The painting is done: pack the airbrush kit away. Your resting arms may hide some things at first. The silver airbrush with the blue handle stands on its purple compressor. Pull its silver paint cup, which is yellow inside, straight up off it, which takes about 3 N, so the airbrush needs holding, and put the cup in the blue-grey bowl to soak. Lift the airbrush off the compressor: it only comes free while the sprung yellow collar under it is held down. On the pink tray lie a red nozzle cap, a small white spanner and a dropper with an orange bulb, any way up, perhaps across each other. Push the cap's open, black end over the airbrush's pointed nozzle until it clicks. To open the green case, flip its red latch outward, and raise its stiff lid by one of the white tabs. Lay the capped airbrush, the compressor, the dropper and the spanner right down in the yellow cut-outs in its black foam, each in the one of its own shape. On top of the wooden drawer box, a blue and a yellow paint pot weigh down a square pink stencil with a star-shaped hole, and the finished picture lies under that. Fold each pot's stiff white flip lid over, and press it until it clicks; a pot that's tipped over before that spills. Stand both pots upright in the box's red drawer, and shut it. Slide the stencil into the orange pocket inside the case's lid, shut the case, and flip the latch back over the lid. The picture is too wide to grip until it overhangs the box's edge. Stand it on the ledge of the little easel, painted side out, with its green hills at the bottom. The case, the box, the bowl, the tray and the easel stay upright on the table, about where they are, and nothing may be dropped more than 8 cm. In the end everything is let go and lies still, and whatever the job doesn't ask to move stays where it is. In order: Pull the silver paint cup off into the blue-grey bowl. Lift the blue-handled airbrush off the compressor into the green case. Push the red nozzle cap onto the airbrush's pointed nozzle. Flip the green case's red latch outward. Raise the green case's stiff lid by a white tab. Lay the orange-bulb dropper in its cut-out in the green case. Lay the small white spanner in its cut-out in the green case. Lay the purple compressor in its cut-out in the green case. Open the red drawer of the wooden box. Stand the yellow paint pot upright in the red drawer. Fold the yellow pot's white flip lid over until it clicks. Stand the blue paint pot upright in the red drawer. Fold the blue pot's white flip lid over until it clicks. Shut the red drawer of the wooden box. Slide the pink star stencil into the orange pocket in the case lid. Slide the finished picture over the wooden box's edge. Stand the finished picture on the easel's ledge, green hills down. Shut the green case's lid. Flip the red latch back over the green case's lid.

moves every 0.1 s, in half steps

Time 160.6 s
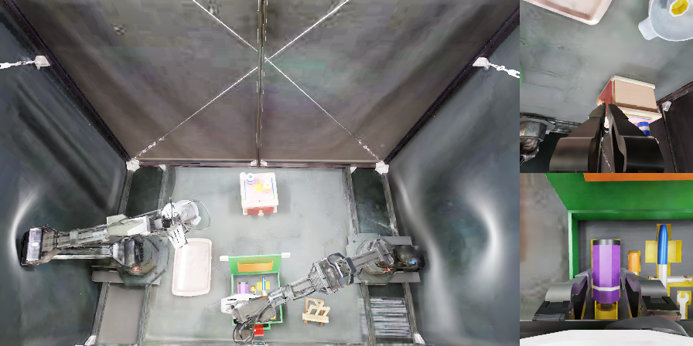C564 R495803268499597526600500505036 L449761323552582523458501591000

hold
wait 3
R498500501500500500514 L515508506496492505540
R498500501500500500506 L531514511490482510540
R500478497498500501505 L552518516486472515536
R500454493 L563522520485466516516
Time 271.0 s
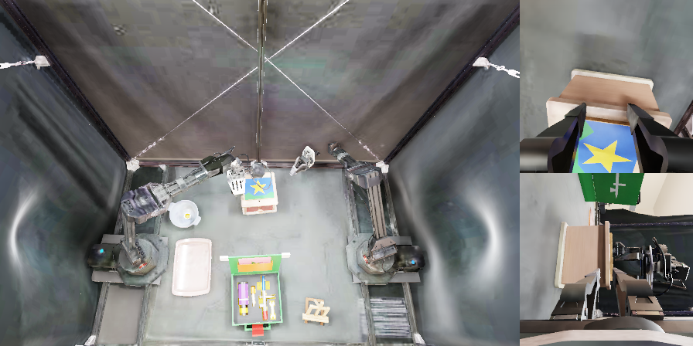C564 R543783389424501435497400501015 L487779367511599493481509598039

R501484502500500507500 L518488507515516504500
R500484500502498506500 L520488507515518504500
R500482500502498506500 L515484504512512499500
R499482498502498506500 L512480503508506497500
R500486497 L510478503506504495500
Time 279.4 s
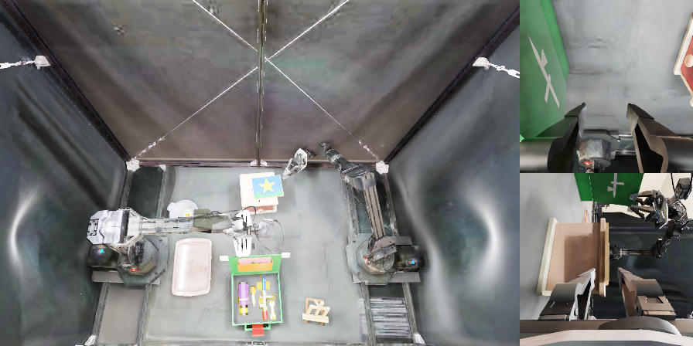C564 R534781384426499433500400501029 L503762311538592499498502600039

L500486487500498493500
L502484489500500493500
L500486487500500493500
L500486493
L500488497
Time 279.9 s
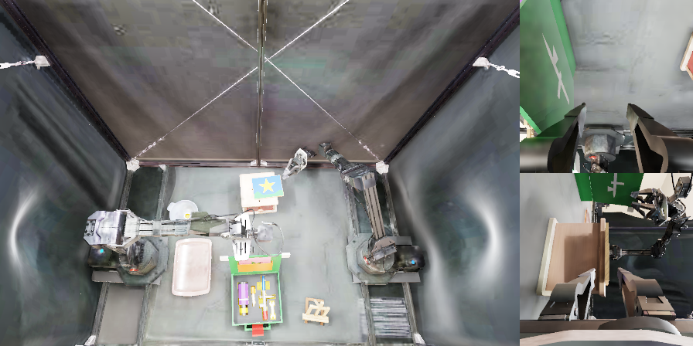C564 R534781384426499433500400501029 L503761308541591498500502600039

L502490503
L501492504
L501492504
L501490504
L501492504
L500496503
L500496503
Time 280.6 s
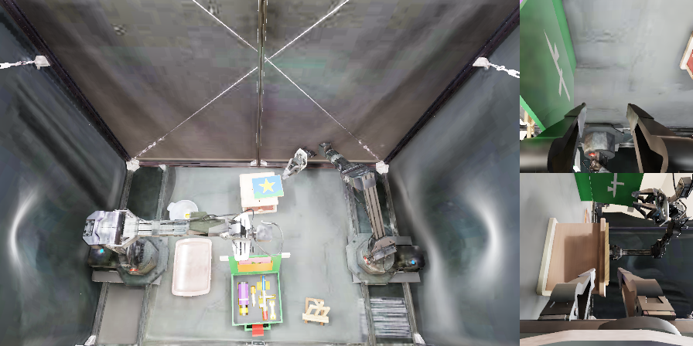C564 R534781384426499433500400501029 L503760308542591498499502600039

hold
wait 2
R491498492
R485500484
R480500480
R486498488
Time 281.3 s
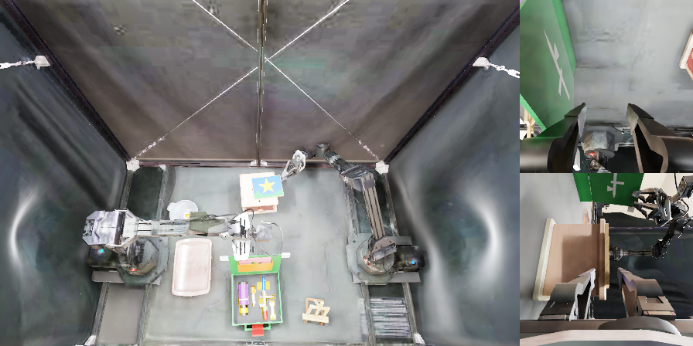C564 R532781382426499433500400501029 L503759308542591499499502600039

R490500490
R491500492
R487500490
R486498488
R487500490
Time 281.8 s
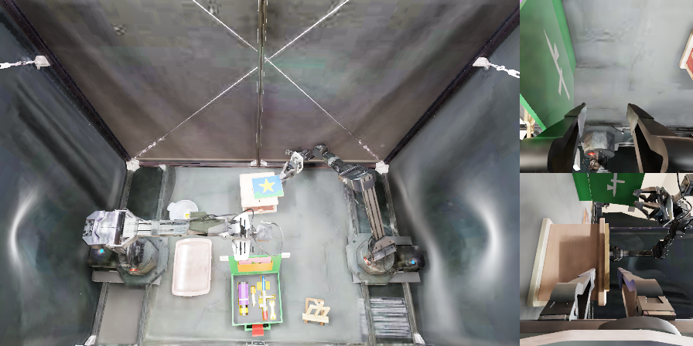C564 R530781380426499433500400501029 L503759308542591499499502600039

R492500493
R498500497
hold
hold
hold
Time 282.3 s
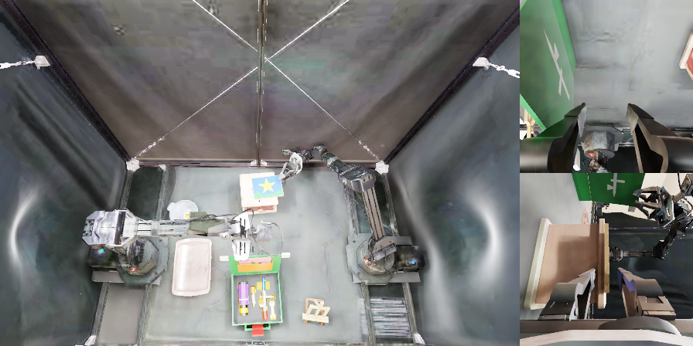C564 R529781379426499433500400501029 L503759308542591499499502600039

hold
R500500500500500500471
R500500500500500500471
R501500502500500500484
R500500500500500500495
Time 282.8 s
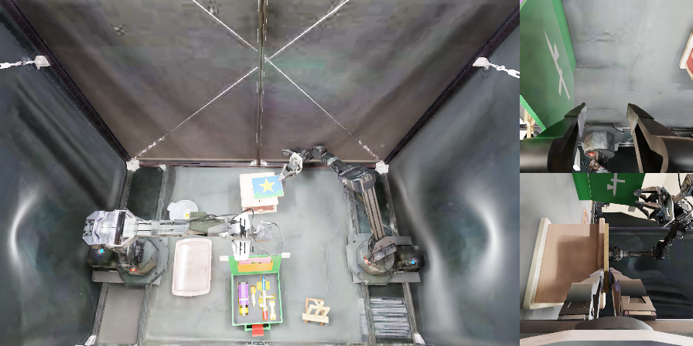C564 R529781379426499433500400501006 L503759308542591499499502600039

R500500500500500500495
R501500502500500500495
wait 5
L503496470500500500461
L504490442500500500461
L503490445501502502475
L506486438500504500494
